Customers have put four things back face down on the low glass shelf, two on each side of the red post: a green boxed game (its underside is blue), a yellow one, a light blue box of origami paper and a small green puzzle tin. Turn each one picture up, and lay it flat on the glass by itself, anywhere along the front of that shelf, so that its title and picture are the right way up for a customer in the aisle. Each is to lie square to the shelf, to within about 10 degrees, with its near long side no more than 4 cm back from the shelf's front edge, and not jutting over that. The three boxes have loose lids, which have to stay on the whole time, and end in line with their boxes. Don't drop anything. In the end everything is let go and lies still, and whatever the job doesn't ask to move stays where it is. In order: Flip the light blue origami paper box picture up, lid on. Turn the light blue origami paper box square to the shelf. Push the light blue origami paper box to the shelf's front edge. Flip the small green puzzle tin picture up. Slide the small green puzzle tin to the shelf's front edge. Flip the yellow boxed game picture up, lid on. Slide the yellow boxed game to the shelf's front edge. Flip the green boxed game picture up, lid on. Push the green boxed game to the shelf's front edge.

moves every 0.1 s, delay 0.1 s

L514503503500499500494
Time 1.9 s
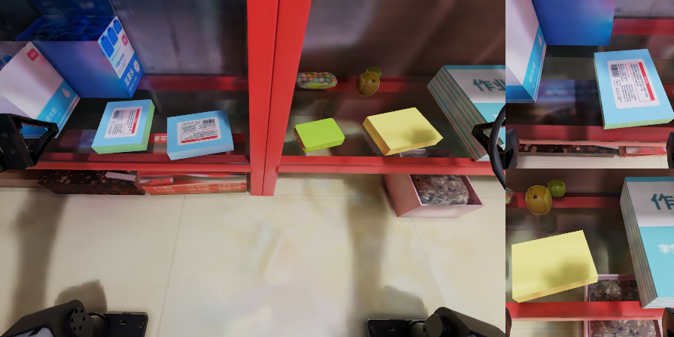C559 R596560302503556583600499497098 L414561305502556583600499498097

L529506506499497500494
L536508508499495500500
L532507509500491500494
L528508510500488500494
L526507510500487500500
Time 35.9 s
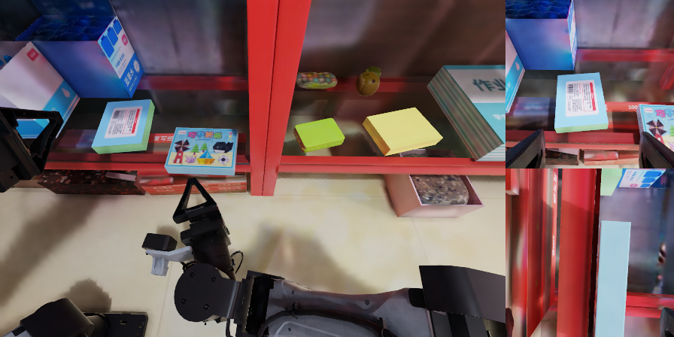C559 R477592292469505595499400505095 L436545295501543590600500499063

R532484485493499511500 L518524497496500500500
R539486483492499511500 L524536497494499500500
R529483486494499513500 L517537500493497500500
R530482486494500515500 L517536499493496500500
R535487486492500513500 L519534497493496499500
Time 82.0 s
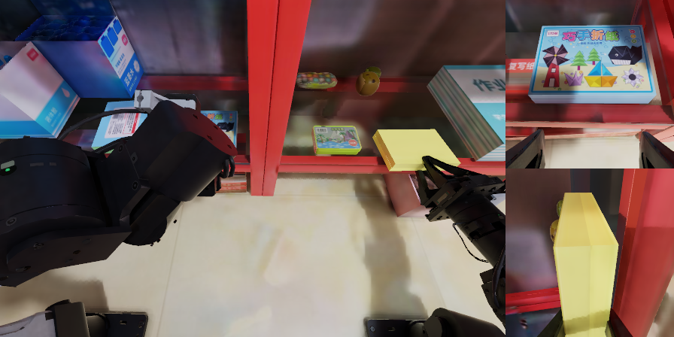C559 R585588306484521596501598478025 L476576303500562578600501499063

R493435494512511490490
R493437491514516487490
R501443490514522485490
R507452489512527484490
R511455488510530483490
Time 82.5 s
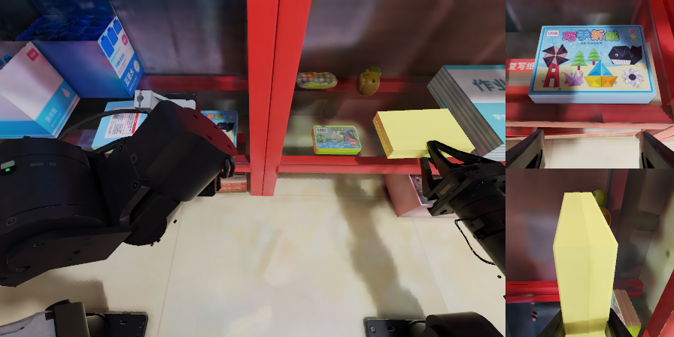C559 R573570303495512599515598489024 L476576303500562578600501499063

R519463490507524466490
R525472494503518450490
R523481496498512438490
R513482497495505432490
R507482498494500429490
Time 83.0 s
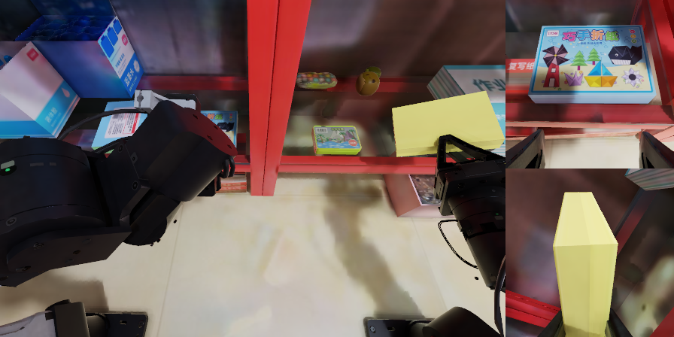C559 R578567301514508599562577484024 L476576303500562578600501499063

R504481498493498427490
R503481498492497426490
R503482498492497426490
R503482498492497427490
R503482498492497427490
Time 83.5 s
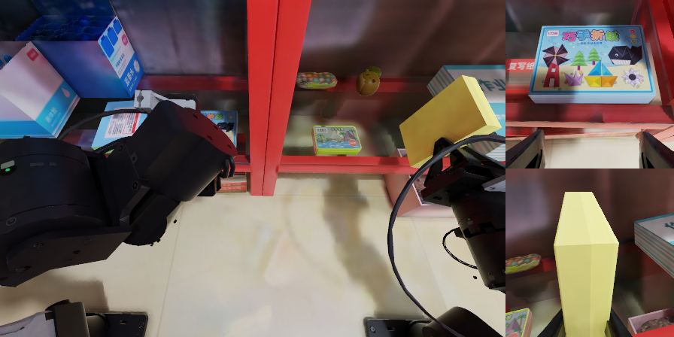C559 R578567301516508598599498485024 L476576303500562578600501499063

R503482498492497427490
R503482498492497427490
R503482498492497426490
R503482498492497427490
R503482498492497427490
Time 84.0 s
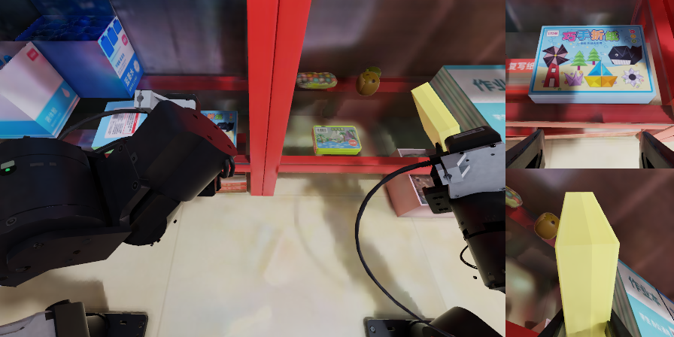C559 R578566301516508598553415498024 L476576303500562578600501499063

R503482498492497427490
R503482498496498447490
R503482498499499468490
R503482498502500485490
R502482498503501493490
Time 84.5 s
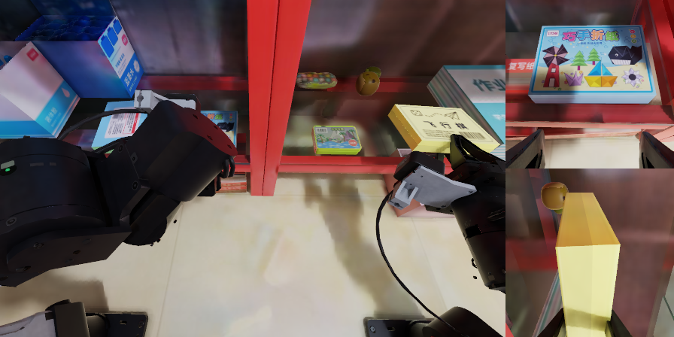C559 R578566301516508598502400507024 L476576303500562578600501499063

R502482498504501497490
R503482498504501499490
R502482499504500500490
R502482499504500501490
R501482499504500501490
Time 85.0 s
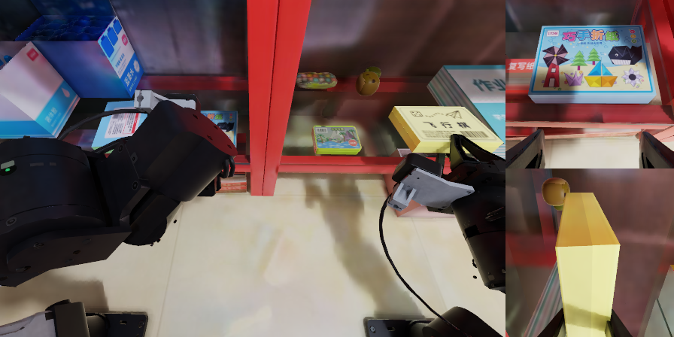C559 R578566301517507598500400508024 L476576303500562578600501499063

R500482499504500501490
R501482499504500501490
R502482498504500501490
R502482498504500501490
R501482498504500501490
R501482498504500501490
R502482498504500501490
R502482498504500501490
R502482498504500501490
R501482498504500501490
R501482498504500501490
R501485498504500501490
R502487499503500501490
R502488499503500501490
R501487499503500501490
R500487499503500501490
R501502504
R502516509
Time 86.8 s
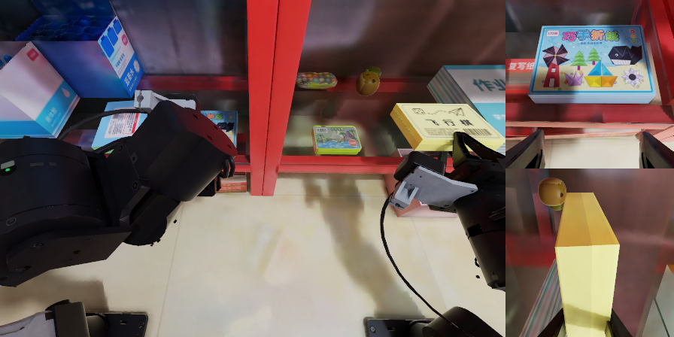C559 R578564301517504599501400504024 L476576303500562578600501499063

R502530512499500500490
R501547513495500498490
R500546512496499499490
R499536508497498499490
R499538505497498499490
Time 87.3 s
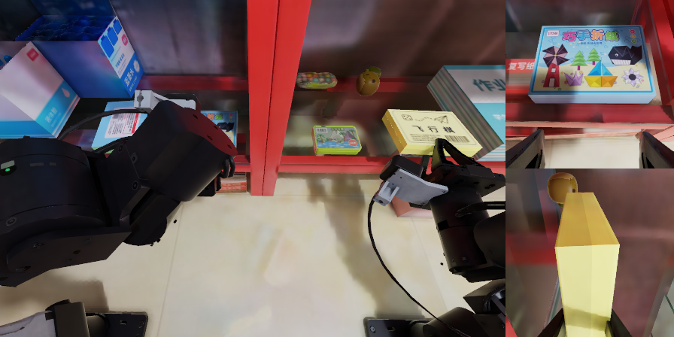C559 R580577306519505598501400505024 L476576303500562578600501499063

R499538502
R500535501
R500531500496499499490
R500520500
R500513500499499500540
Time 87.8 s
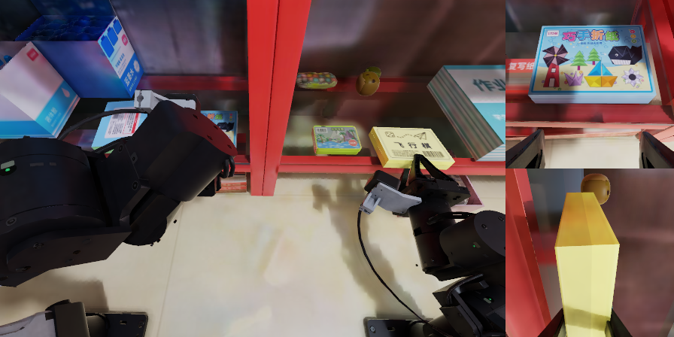C559 R580587307519504598501400504024 L476576303500562578600501499063

R500512499498499500540
R500509499498499500540
R500506499499499500533
R500506499498499500524
R500507499498499500508
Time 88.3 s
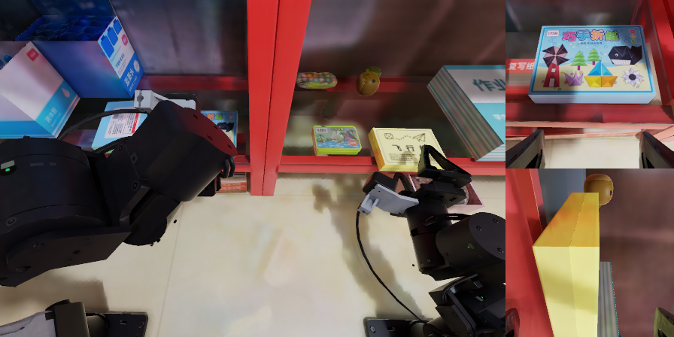C559 R580588307519504598501400504095 L476576303500562578600501499063

R500506499
R500505499
R500505499
R497502486495499501500
R493499473490499502500
R493484467493500505500
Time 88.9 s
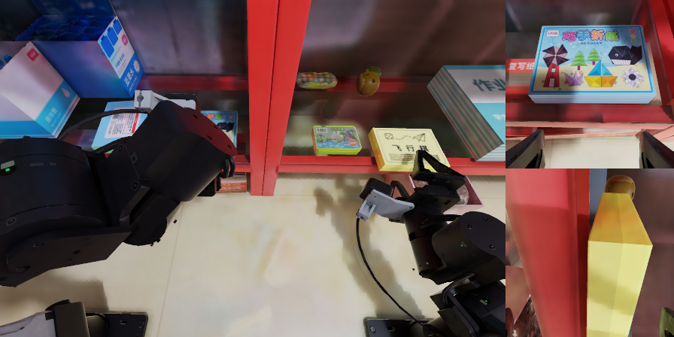C559 R578595301515520597496402521095 L476576303500562578600501499063

R497470468498503508500
R504478481494504509493
R508487493490503509493
R507490501487500509489
R501495503484496509493
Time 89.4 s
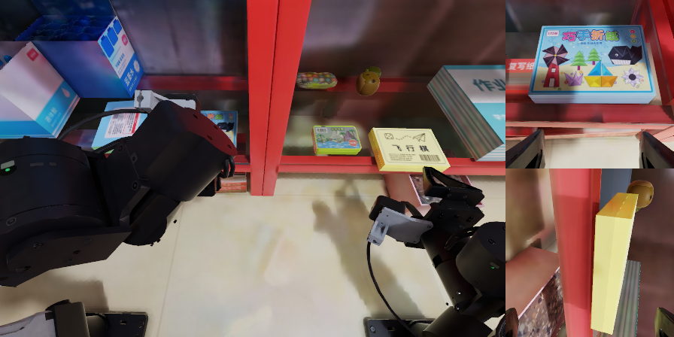C559 R580591294518534592500406535085 L476576303500562578600501499063

R495497503483492509489
R493497502482491509492
R493497502482490508489
R492496503482489507493
R492496503482488506489
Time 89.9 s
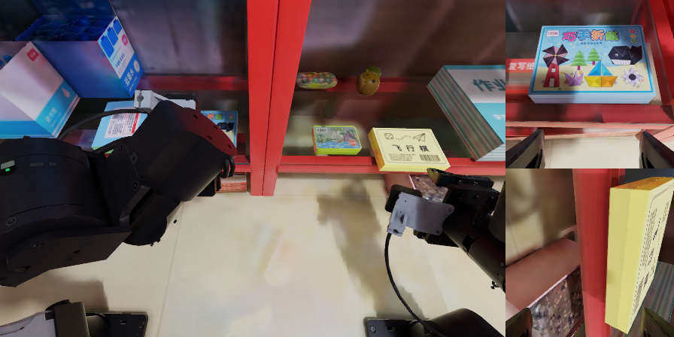C559 R583591294511562577505422562066 L476576303500562578600501499063

R492496502481488505492
R491495502490505521500
R491495502498524535500
R493495500502540547500
R495495500502550553500
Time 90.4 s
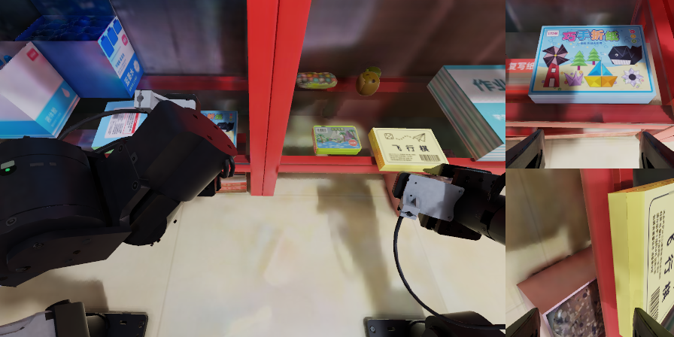C559 R581592295504573569539436566060 L476576303500562578600501499063

R497495500502554556500
R497495500502557558500
R497495500502557559500
R498495500502558559500
R498494509501542543500
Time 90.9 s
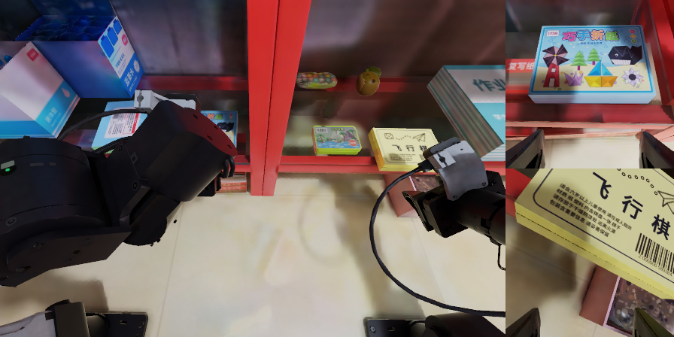C559 R581591294503573568595476521060 L476576303500562578600501499063

R498492518501526528500
R498492523501513515500
R499492523501507509500
R499490522502504506500
R500488522502502504500
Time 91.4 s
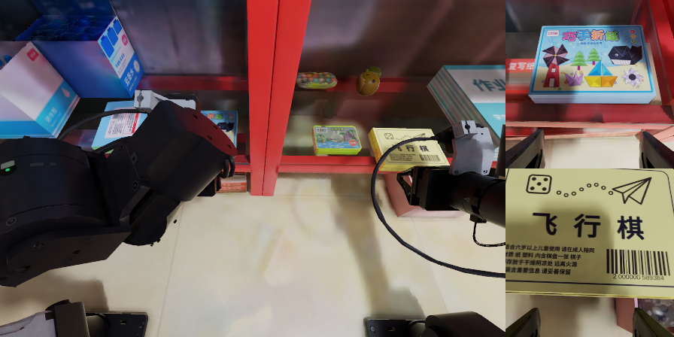C559 R581591303503575566600497499060 L476576303500562578600501499063

R500489522502501503500
R500488522502500503500
R500490523502500503500
R500492523502500502500
R499491516
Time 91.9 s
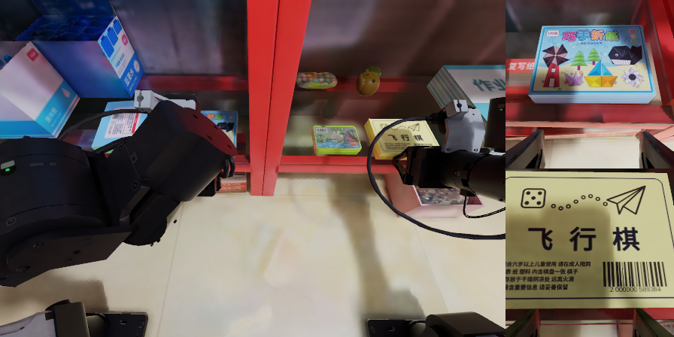C559 R581591311503575566600498498060 L476576303500562578600501499063

R499490510
R498477493506500502500
R498467479510499502500
R498458468514500502500
R498456465515500502500
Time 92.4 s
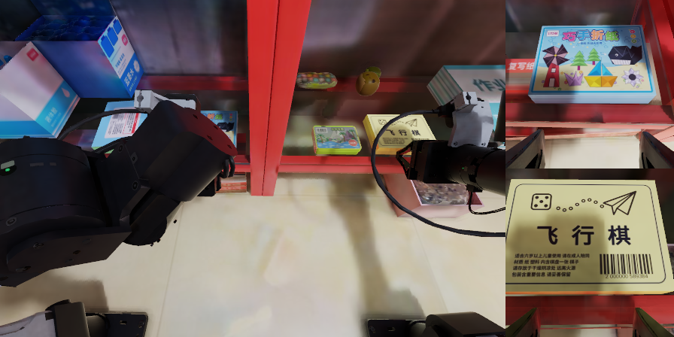C559 R581580306502567574600499498060 L476576303500562578600501499063

R497476476508500501500
R498492489
R500500497
R501503498
R501503498
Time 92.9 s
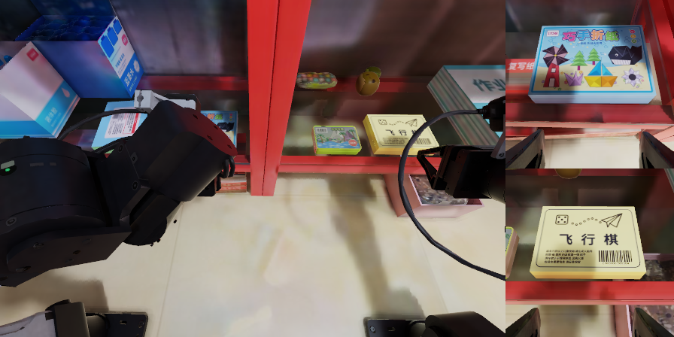C559 R580575301501562579600500498060 L476576303500562578600501499063

R500503498
R500503498
R500502498
R500503498
R500503498
R500503498
R500503498
R500502498
R500502498
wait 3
L486500504500505500492
L472499508500510500492
L464500507500513502500
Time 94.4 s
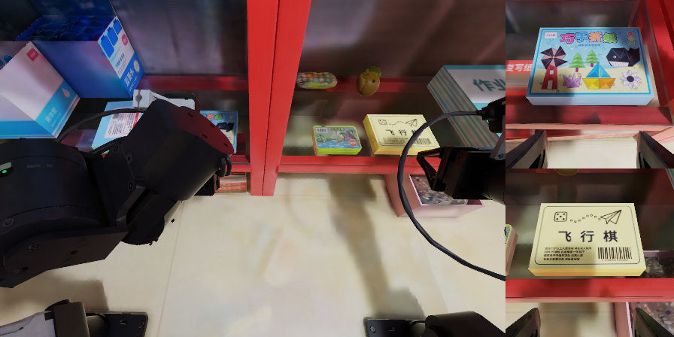C559 R580575301502563578600500498060 L471575305504561579600498497056

L464501506499517503494
L466506506498521505494
L471509505497522505500
L474508504498524504495
L476507505498526503495
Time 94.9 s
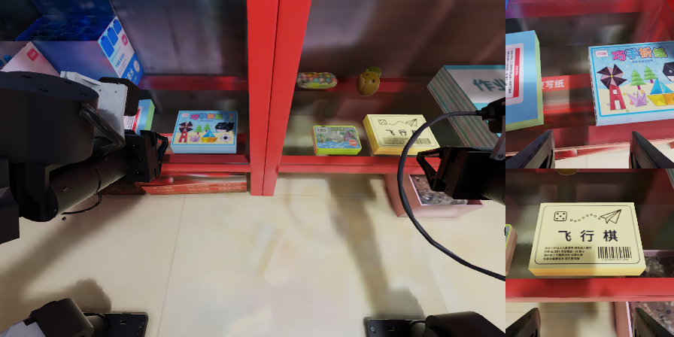C559 R580575301502563578600500498060 L454573310513560579599499485048

L479507504498525502500
L481505504499527501494
L481505504500529500494
L482503503500527500500
L484503504500529499495
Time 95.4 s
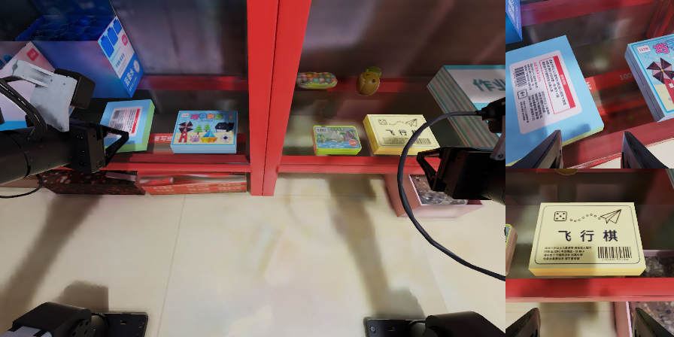C559 R580575301502563578600500498060 L436576314525563574595500468040

L482495507503529498495
L482486509507527497500
L483482510509527497494
L483482510509526497494
L482483512510523498500
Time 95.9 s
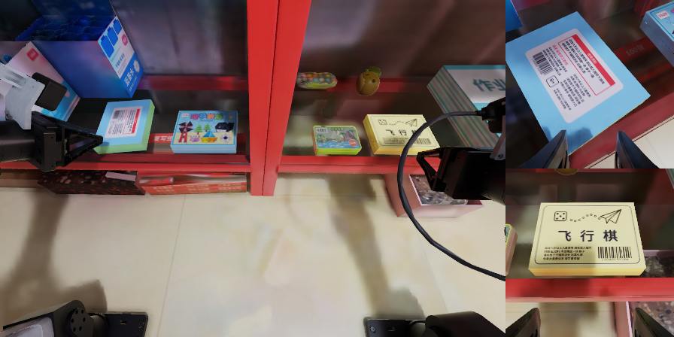C559 R580575301502563578600500498060 L423579316544566560584494445030

L487483511511520499500
L496485502511515499500
L501488494510510499500
L503490490508507498500
L504492489506505498500
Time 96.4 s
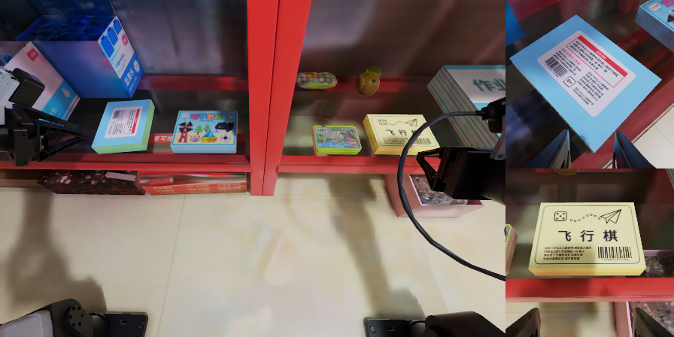C559 R580575301502563578600500498060 L419577316551564558576498436030

L505495488504504497500
L505499488503503497500
L504500488502502496500
L504500488502502496500
L504499490502502496500
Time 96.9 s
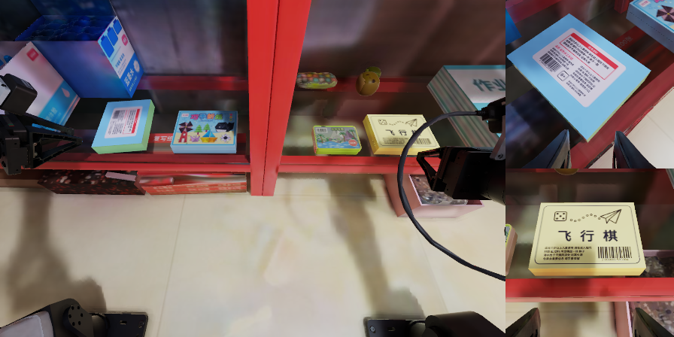C559 R580575301502563578600500498060 L419577313551563559576500435030

L505498493502502496500
L505498496502502496500
L505498496502502496500
L505498496502502496500
L504498496502502496500
L504497497502502496500
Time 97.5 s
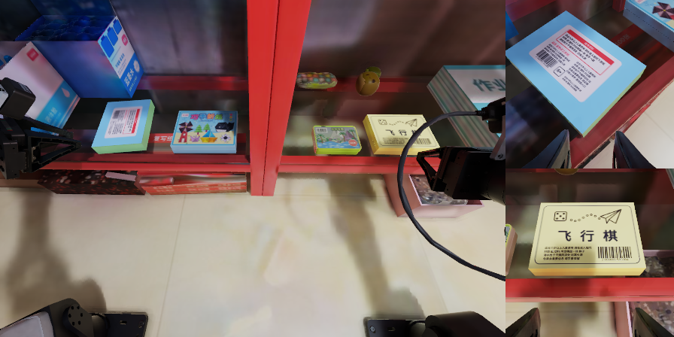C559 R580575301502563578600500498060 L419577312551563559575500434030

L504497497502502496500
L504498497502501496500
L504498497502501496500
L504498497501501496500
L504497497502501496500
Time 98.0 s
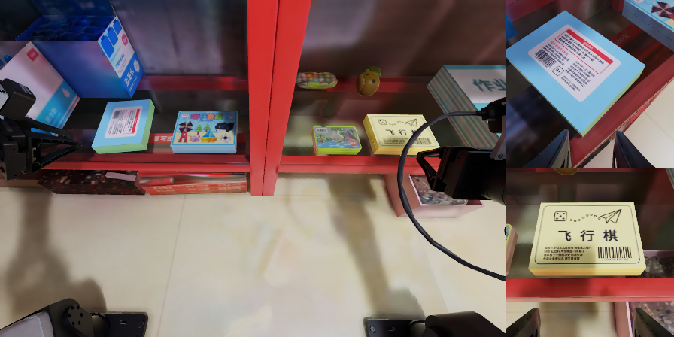C559 R580575301502563578600500498060 L419577312551563559575500434030

L504497498502501496500
L504497498502501496500
L504497498502501496500
L504497498502501496500
L504497498502501496500
L503497498501501497500
L502498499
hold
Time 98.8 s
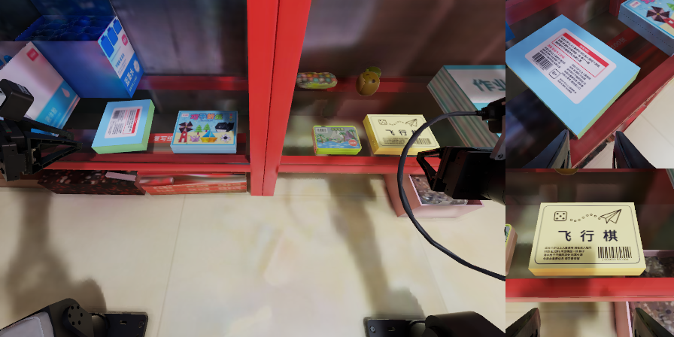C559 R580575301502563578600500498060 L420577311553561559575499433030

hold
hold
L510499510500502500500
L520499521499503500500
L525500526498504500500
L526504530495503500500
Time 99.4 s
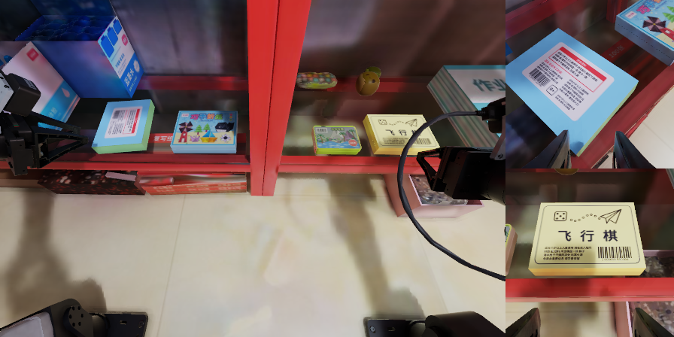C559 R580575301502563578600500498060 L426577315557559557571501430030

L525503534495502502500
L524500534497501503500
L524500534497500503494
L524500536497500503494
L523501535497501503500
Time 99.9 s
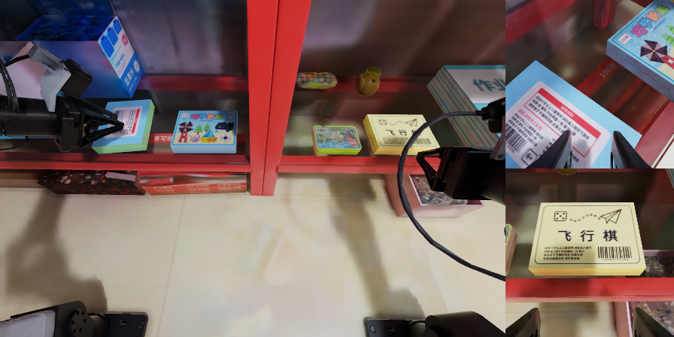C559 R580575301502563578600500498060 L438579328560563550566498425025

L524503536496501505500
L525505537496501507500
L525505536497501507500
L523511534494501511500
L523516533491501515500
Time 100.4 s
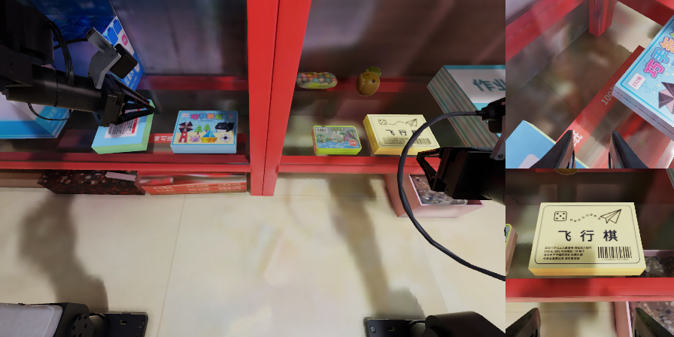C559 R580575301502563578600500498060 L448581339558569543562497422025

L517514528493501513500
L508516520493499516500
L501517513491498519500
L500519512490499522500
L499522512489500524500
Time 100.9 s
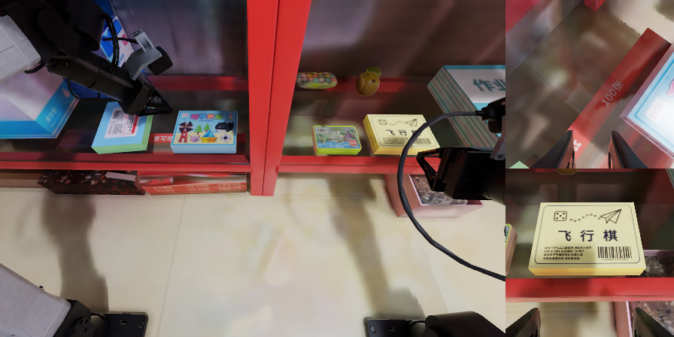C559 R580575301502563578600500498060 L454589343543586526561494421025

L488517511494499518500
L479510511499499512500
L473502510502498508500
L470499511502496506500
L471501507501495505513
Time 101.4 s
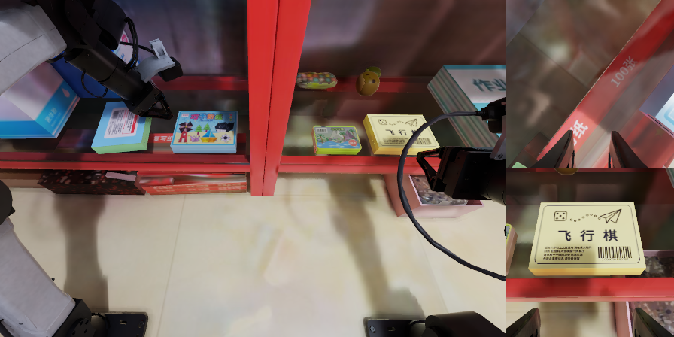C559 R580575301502563578600500498060 L448592345534591523563496422028

L473503502500494505513
L475504496499493506523
L475504492499493506517
L473504489498492506525
L472504488498491506518
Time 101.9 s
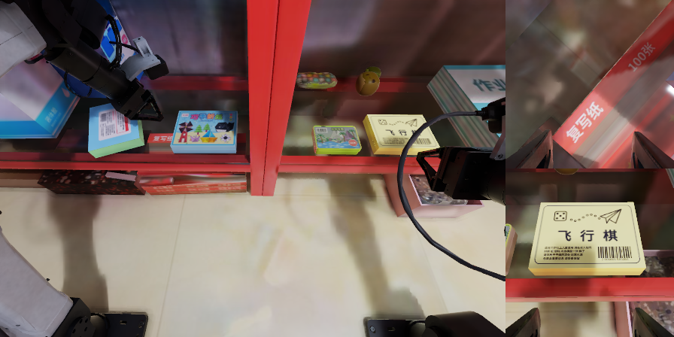C559 R580575301502563578600500498060 L443591343532591525566497425062

L478505491498492506509
L480506490497492506518
L482507490497492505517
L482507490497492505508
L481507492497492505500
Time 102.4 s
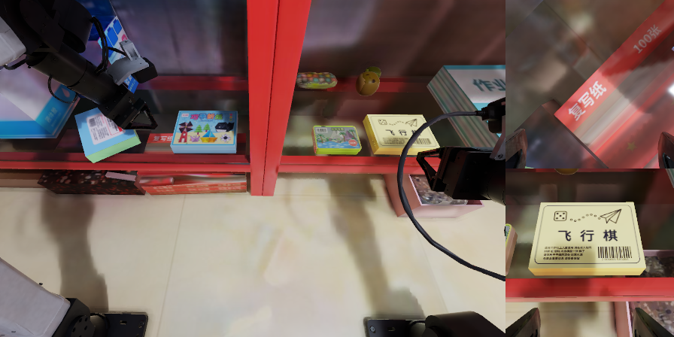C559 R580575301502563578600500498060 L438590339529592527570498429087

L481507493496493505500
L481508493496493505500
L481508493496493505500
L481508492496493505500
L484508494496494505500
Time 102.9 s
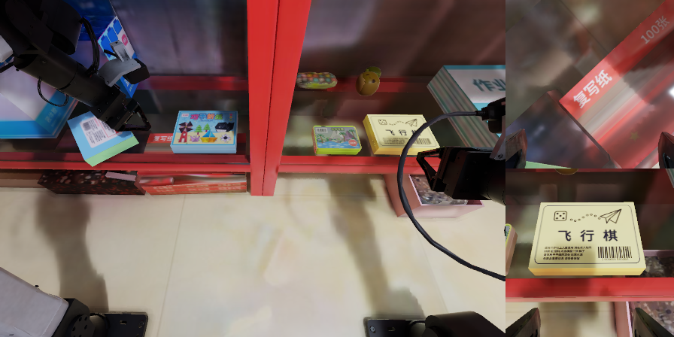C559 R580575301502563578600500498060 L435590338528592528573499432087

L486509495496495505500
L488509495496495505500
L489509495496495504500
L489509495496495504500
L489509496496496504500
L489509496496496504500
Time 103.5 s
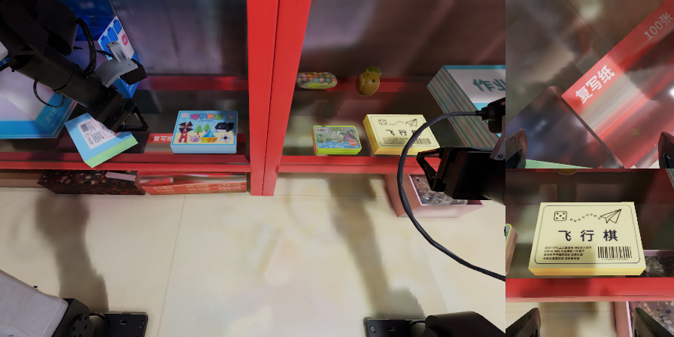C559 R580575301502563578600500498060 L434590338527592528573499432087

L490509496496496504500
L490509496496496504500
L490509496496496504500
L490509496496496504500
L490509496496496504500
L490508496496496504500
L491508497497496503500
L492507498497497503500
L493508497497497503500
L494507498497497502500
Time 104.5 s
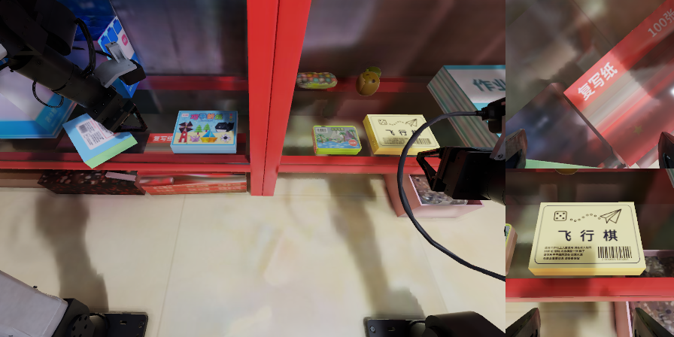C559 R580575301502563578600500498060 L433590337525593528574500433087

L494507497497497502500
L487508495496490502500
L480509492495483503500
L475509490495478503500
L473509489495476503500
L474507490497476502500
